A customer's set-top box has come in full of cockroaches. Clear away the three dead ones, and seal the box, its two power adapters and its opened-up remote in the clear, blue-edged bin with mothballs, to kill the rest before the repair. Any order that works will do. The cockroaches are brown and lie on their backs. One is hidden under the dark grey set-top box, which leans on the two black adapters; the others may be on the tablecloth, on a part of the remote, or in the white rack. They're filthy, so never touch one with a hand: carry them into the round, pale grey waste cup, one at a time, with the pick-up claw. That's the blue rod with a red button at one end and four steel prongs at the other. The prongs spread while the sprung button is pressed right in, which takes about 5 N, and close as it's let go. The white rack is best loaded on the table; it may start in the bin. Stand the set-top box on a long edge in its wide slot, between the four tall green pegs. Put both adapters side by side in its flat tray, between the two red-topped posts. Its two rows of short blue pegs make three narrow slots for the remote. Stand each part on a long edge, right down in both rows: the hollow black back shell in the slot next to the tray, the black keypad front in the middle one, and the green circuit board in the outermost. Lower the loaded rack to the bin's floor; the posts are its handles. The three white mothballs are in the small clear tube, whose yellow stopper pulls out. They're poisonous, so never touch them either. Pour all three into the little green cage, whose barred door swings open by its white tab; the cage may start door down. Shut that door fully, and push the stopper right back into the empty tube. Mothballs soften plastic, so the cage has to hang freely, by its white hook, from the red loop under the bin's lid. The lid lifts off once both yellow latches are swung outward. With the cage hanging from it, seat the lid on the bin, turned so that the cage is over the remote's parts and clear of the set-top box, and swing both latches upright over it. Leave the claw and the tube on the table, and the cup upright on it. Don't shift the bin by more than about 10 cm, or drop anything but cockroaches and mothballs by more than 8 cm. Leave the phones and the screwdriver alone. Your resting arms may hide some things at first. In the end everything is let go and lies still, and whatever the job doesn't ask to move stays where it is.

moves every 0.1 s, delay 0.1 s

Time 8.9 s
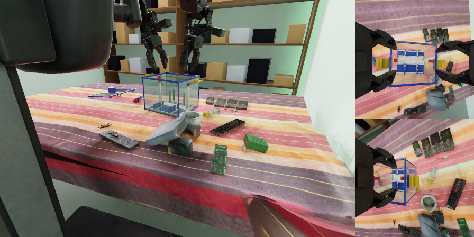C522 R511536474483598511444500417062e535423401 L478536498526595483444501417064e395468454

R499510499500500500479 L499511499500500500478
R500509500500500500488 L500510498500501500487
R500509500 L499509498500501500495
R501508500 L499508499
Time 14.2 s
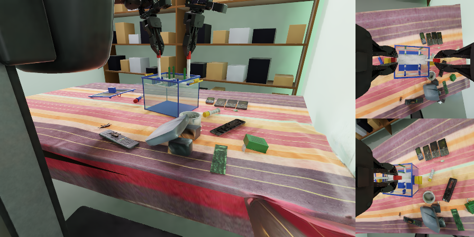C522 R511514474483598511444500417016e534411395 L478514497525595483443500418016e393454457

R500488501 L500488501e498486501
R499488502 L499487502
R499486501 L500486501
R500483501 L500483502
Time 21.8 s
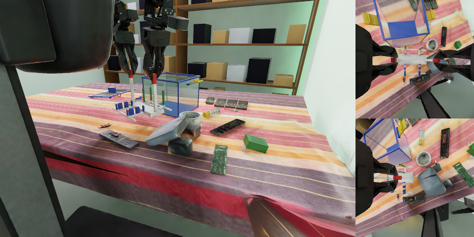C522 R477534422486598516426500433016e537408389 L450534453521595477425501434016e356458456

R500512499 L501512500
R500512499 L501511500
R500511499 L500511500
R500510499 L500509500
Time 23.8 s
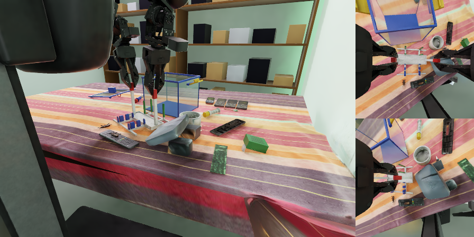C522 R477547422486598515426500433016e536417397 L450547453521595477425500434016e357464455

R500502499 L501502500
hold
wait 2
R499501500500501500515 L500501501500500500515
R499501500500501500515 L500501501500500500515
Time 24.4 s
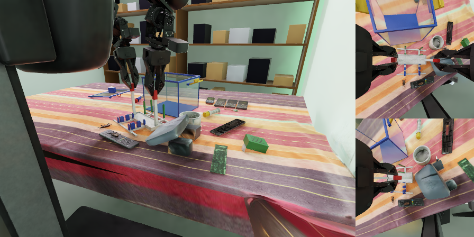C522 R477548422487598515425500433016e536418397 L451548453521595477425500434016e357464455

R499501500500500500513 L500501500500500500513
R500500500500500500505 L500500499500500500506
hold
hold
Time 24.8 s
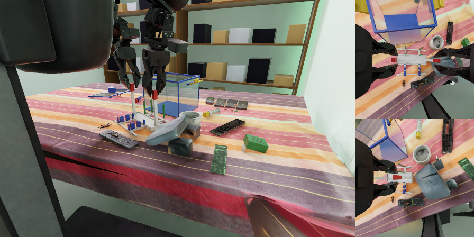C522 R477548422487598515425500434029e536418397 L451548453521595477425500434030e357464455

hold
hold
R500493500500500500514 L500494500500500500514
R500488500500500500514 L500488500500500500514
R500484501501500500511 L500483501500500500511
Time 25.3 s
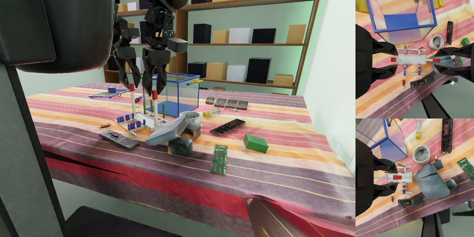C522 R477547422487598515425500434036e536417397 L451547452520595477425500434036e357464455

R500485501 L500483503
R499485501 L500484503
R499484501 L500484502
R499483501 L501483502
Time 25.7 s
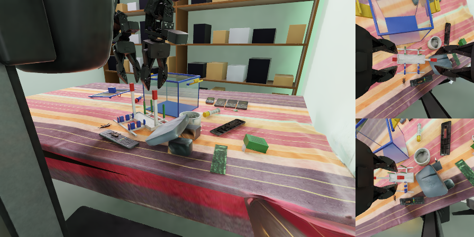C522 R477541422487598515425500434043e537413394 L450542452520595477425500434043e357461456

R500485501 L501484502
R500491501 L500489502
R499497501 L500495502
L500498501
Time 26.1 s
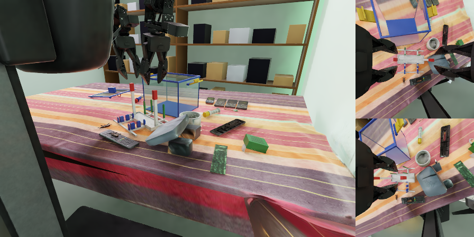C522 R477537422487598516425501434043e537410391 L451537452520595477425500434043e357459456

L500498501
L500498501
L500498501
L500498501
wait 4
L501500499499499499500e498501499
L503502497497497497500e495504498
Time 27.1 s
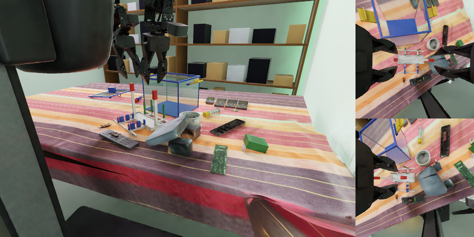C522 R477537422487598516425501434043e537410391 L451537453521595477425500434043e356459456

L507504494495494493500e491508496
L510506491492491491500e486511494
L512505491489487489500e482514491
L514504494487483487500e479515489
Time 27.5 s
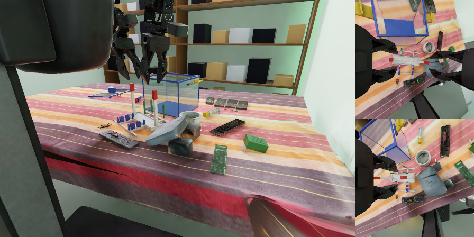C522 R477537422487598516425501434043e537410391 L454538450533590471432501426043e352462454

L513502501487478486500e475515486
L511500508487475486500e473515484
L507499515486472487500e472514482
L501500524487469489500e472513480
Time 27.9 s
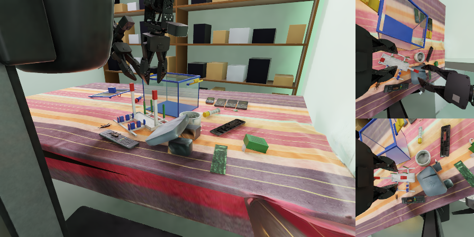C522 R477537422487598516425501434043e537410391 L460537450560574471459497409043e343468449

L494503533488467491500e472510480
L487505537488466494500e474507479
L478509541488466497500e475505480
L472511541490468499500e477503481
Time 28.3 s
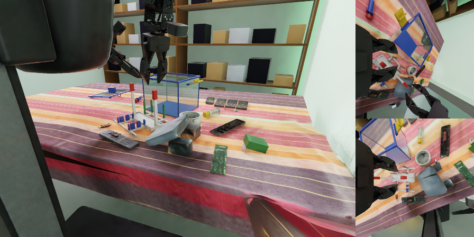C522 R477537422487598516425501434043e537410391 L458538463578562492504482402043e332471441

L466514539491471501500e479500482
L465515532492475502500e482499484
L468514527494479502500e486498487
L474512519495484502500e490499490
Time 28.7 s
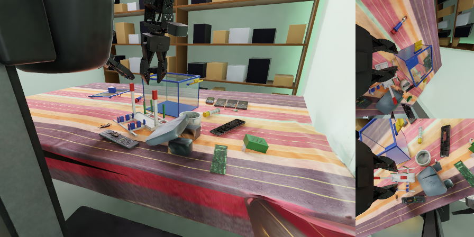C522 R477537422487598516425501434043e537410391 L446542477576563515541471413043e325471435

L483508511497491502500e494499494
L493504505499496501500e498500498
L498502502
L499502500
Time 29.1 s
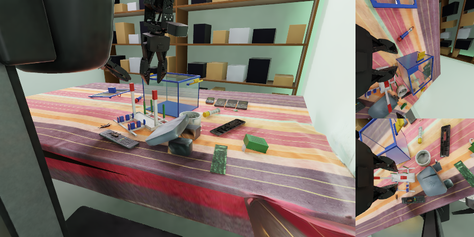C522 R477537422487598516425501434043e537410391 L440544481573565521551469420043e323471432

L499502499
L499502500
L499502499
L499502499
L499502499
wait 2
L501502503e502502501
L503505511502496501500e505505503
L507508522504492501500e511510506
L511512529504488502500e516515508
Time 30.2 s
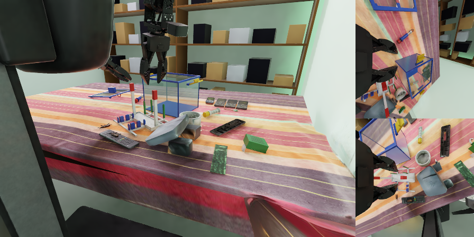C522 R477537422487598516425501434043e537410391 L440545485571565526555471422043e324472433

L512517535505485503500e521519510
L512518538506483503500e525522510
L509521537505480504500e528523509
L506522535504479505500e531524508
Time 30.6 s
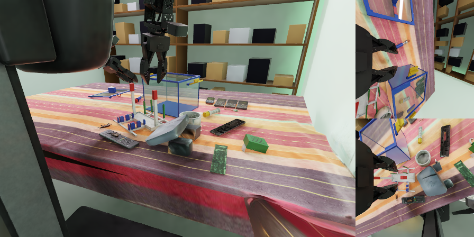C522 R477537422487598516425501434043e537410391 L443551501559565547573481435043e332479436

L505522529504479505500e533524507
L501522523503478506500e534523505
L499522515502479506500e534521503
L498519508501481506500e532518502
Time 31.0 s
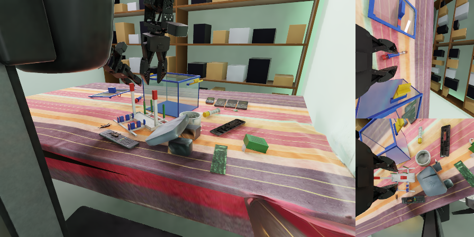C522 R477537422487598516425501434043e537410391 L442559513535566567592491461043e345488439

L497517503500483506500e529515500
L498514499500486505500e524513500
L498510497500490503500e518509499
L499507497500494502500e511505499
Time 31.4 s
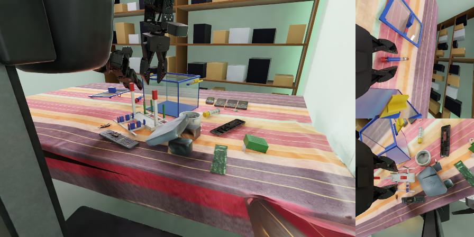C522 R477537422487598516425501434043e537410391 L440565515513567573599499484043e355494440

L500504499e505503500
L502502499
hold
hold
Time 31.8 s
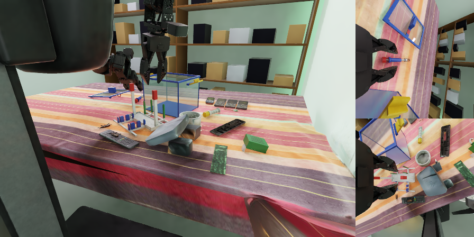C522 R477537422487598516425501434043e537410391 L440566515509567574599500487043e357495439

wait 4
L500506501
L501511503
L501515503
L501515503
L501515503
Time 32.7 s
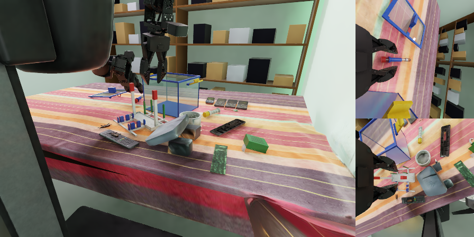C522 R477537422487598516425501434043e537410391 L440570516509567574599500488043e359496439

L501515503
L501515503
L501515503
L501513506
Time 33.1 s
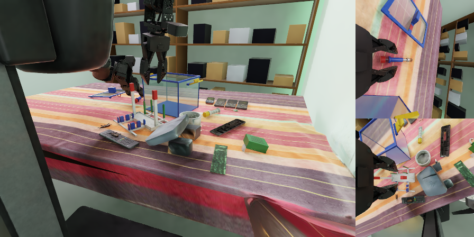C522 R477537422487598516425501434043e537410391 L441576517509567574599500488043e362498438

L501511510
L501506507
L501502504
L502500503
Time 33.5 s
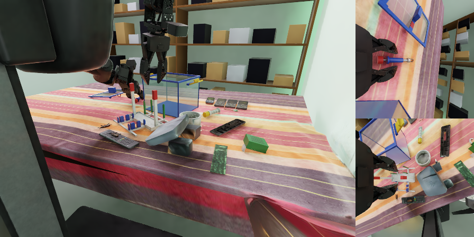C522 R477537422487598516425501434043e537410391 L441580519509567573599500488043e365499438

L501500503
L501500503
L501500503
L501500503
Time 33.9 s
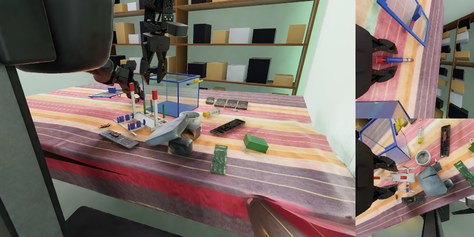C522 R477537422487598516425501434043e537410391 L441581520509567573599500488043e366499438

L501499502500501500460
L502499502500501500460
L501499501500501500465
L500499501500500500483
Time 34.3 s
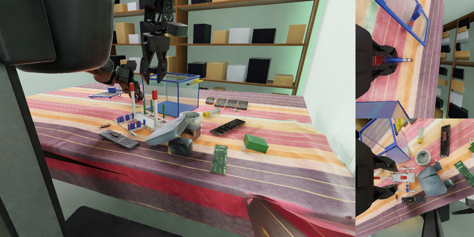C522 R477537422487598516425501434043e537410391 L441581521509567574599500487017e366499438

L500499500500500500483
L500499501500500500483
L500493501
L500488501
L501483502
L500482503
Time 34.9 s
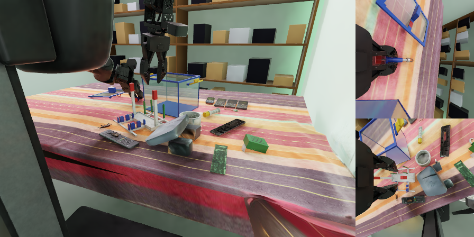C522 R477537422487598516425501434043e537410391 L441579520509567573599501487018e365498439

L500486503
L500486503
L500485502
L500481503
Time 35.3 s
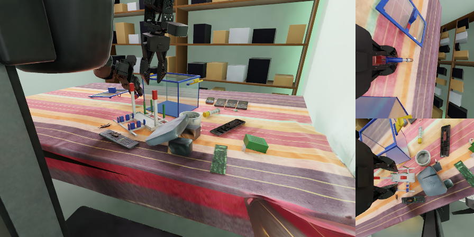C522 R477537422487598516425501434043e537410391 L441574520509568573599501487018e363497440

L500481503
L500486503
L500492503
L499497502
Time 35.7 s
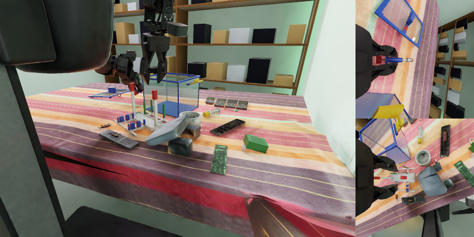C522 R477537422487598516425501434043e537410391 L441569520509567573599500487018e361495441

L499498502
L499497502
L500498501
hold
hold
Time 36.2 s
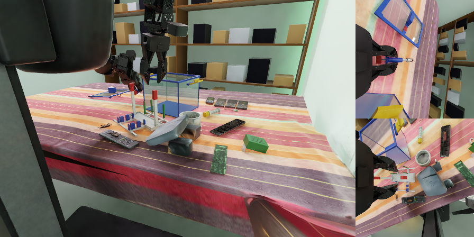C522 R477537422487598516425501434043e537410391 L441568521509567573599500487018e361495441

hold
R501499501500500501500e502501498
R502499504500502503500e507503494
R504498509500504506500e513508488
R507498514500506508500e520512482
R511498516500508510500e524517476
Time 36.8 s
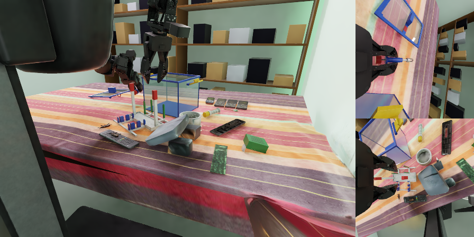C522 R477536424481597516423495436043e541412387 L441568521509567573599500487018e361495441

R515498516499509513500e528522469
R521499515499511514500e529527462
R528501514499513515500e528531457
R533504508499513516500e526535451
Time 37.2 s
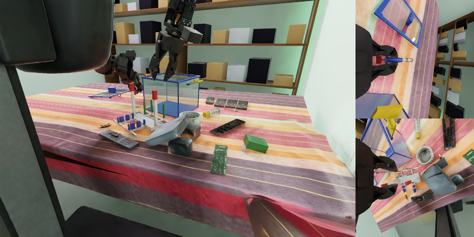C522 R483535430465592518418480446043e551421375 L441568521509567573599500487018e361495441

R538507502498515517500e522538447
R541511494497516517500e516541444
R542516486496516517500e510544442
R540520476496517518500e502545441
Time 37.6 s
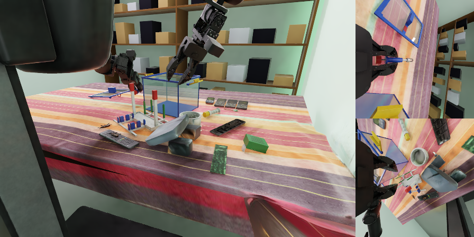C522 R498538429448582523417458463043e559437354 L441568521509567573599500487018e361495441

R536523469495518518500e495544440
R530525462494517519500e488543443
R525526457494517518500e482541445
R515526454494517518500e477539449
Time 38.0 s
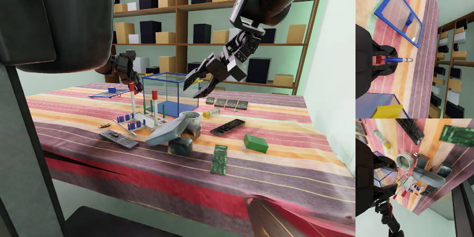C522 R511547416434569531425435485043e557454331 L441568521509567573599500487018e361495441

R508524454495516518500e473534454
R503523456495515517500e472530460
R497520459495513516500e472526466
R493516464496512514500e474521472
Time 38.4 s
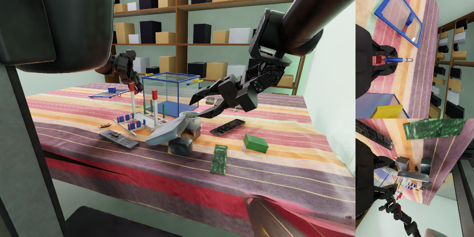C522 R513556398426554541443418504043e547467313 L441568521509567573599500487018e361495441

R492513471496510511500e477516478
R493510477497507508500e482512485
R496506487499504505500e489508492
R498503494e496503497
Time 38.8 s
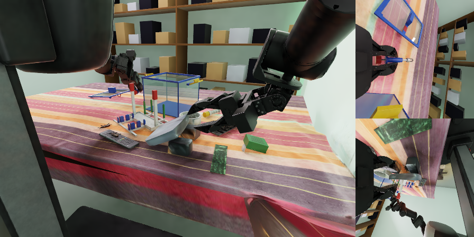C522 R511560388425545548456411514043e539473305 L441568521509567573599500487018e361495441

R499501499
hold
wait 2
R497504504499499500500
R494507508500497500500
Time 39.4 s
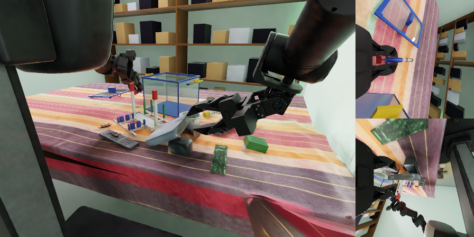C522 R510561387424545548457411515043e539474305 L441568521509567573599500487018e361495441

R493507511500496500500
R493507511500497500500
R493507511500497500500
R496504507
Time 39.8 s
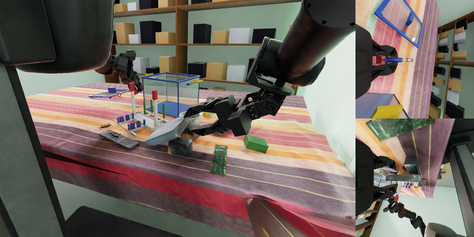C522 R507563391422545545456411513043e540477309 L441568521509567573599500487018e361495441

R495504506
R491506506
R488507507
R487506507
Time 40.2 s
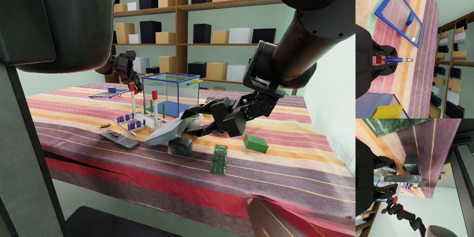C522 R505566393422545544456411513043e540479311 L441568521509567573599500487018e361495441

R489505506
R491503505
R492502505
R495501503501500500460
